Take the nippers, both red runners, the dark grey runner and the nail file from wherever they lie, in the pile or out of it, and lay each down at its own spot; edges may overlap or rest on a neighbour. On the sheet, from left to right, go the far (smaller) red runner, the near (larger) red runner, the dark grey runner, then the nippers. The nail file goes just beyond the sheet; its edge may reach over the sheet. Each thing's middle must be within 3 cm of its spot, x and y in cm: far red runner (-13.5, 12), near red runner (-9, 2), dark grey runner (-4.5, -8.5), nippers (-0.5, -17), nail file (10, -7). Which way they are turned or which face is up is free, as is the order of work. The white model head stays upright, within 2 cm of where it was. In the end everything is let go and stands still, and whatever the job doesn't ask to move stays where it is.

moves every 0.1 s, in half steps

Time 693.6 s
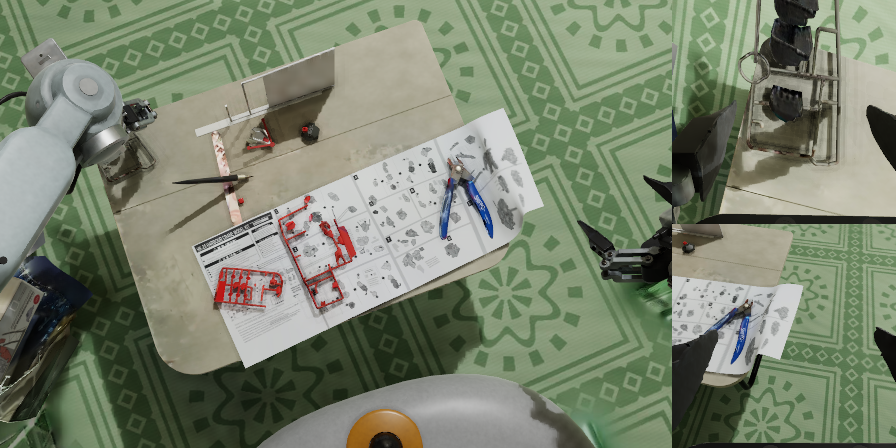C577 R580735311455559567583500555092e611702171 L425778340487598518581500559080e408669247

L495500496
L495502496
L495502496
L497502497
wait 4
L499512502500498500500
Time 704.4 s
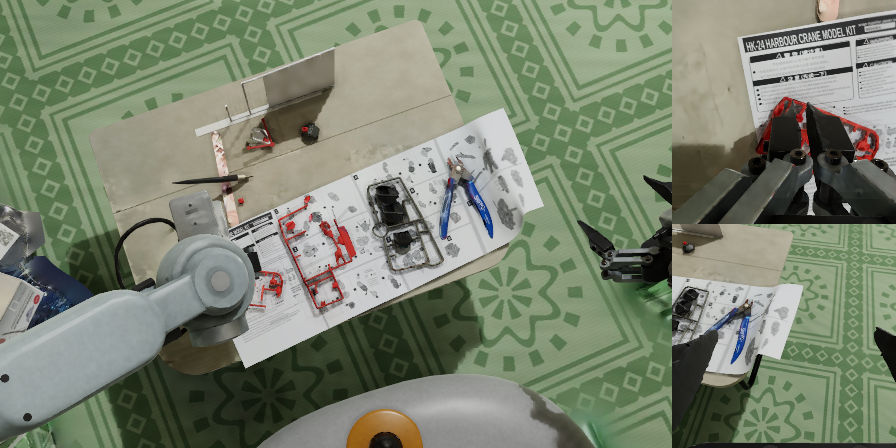C577 R580735311455559567583500555092e611702171 L466777295494598521596500528006e400671232

L531478436
L520486466
L508496488
hold
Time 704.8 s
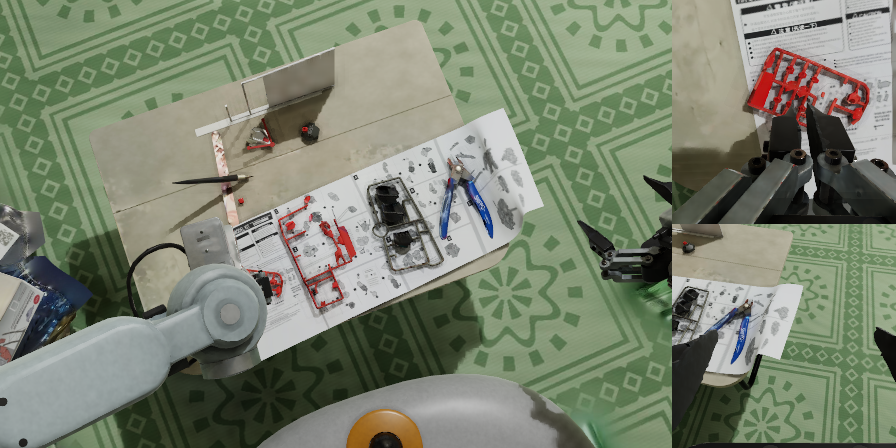C577 R580735311455559567583500555092e611702171 L470775289494598521596500527006e399671231

hold
L494502519
L491502539499502502500
L489502574500504500513
L485504596500506500513
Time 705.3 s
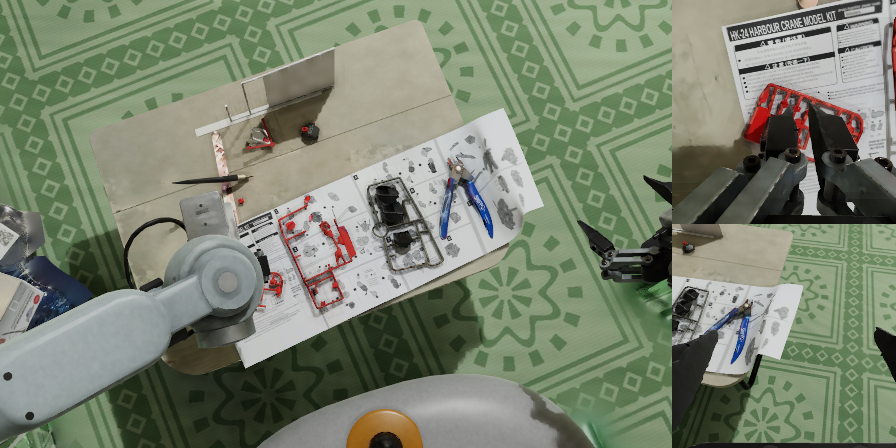C577 R580735311455559567583500555092e611702171 L469775298495598520597500524013e401671235

L478510600501504502518
L480514592502502501511e524518532
L484522568500500500508e521522523
L488528549
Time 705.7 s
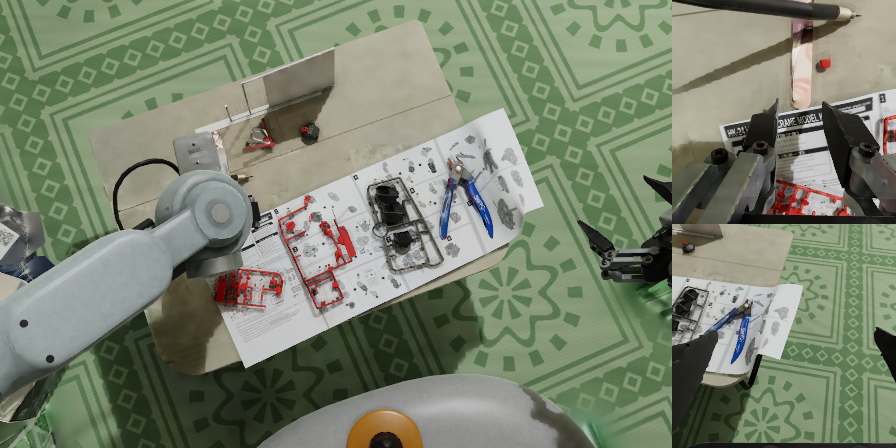C577 R580735311455559567583500555092e611702171 L465779314495598521597500522027e405673241

L495518524
L498504508
hold
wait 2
L504506501
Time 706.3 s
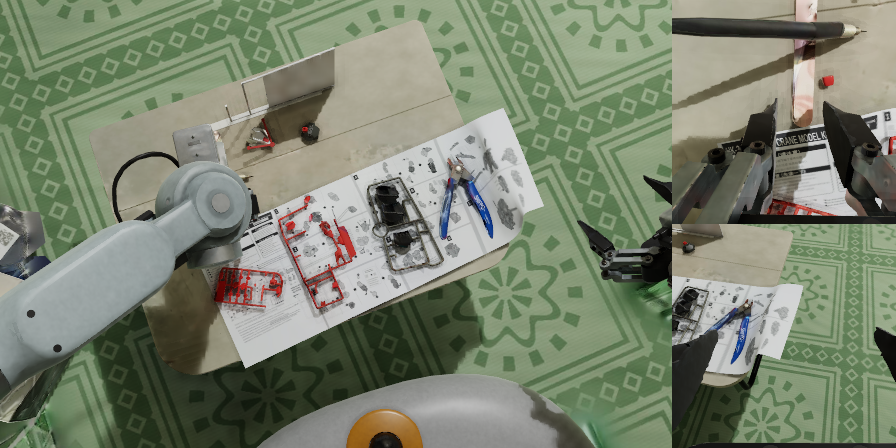C577 R580735311455559567583500555092e611702171 L465780316495598521597501523028e406674242

L506514502
L504516501
L500514500
L500510500500498500492
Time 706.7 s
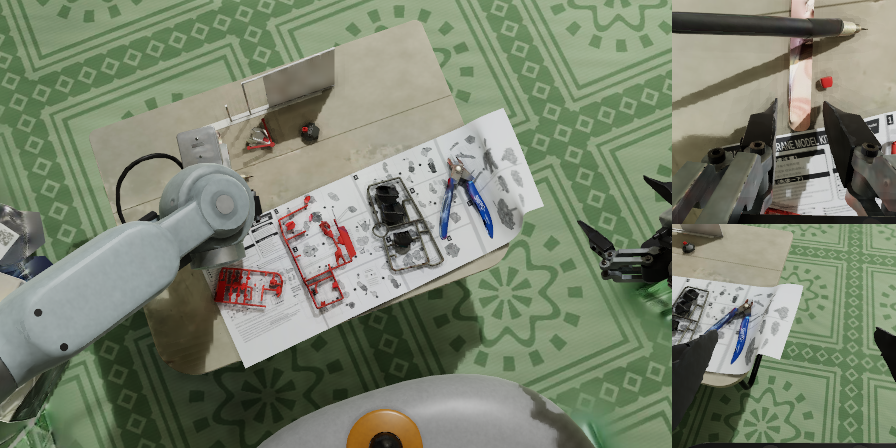C577 R580735311455559567583500555092e611702171 L465783316495598521597500523027e407675243

L500508500500498500492
L500504500500500500481
L500502500500500500485
L500502500500500500491
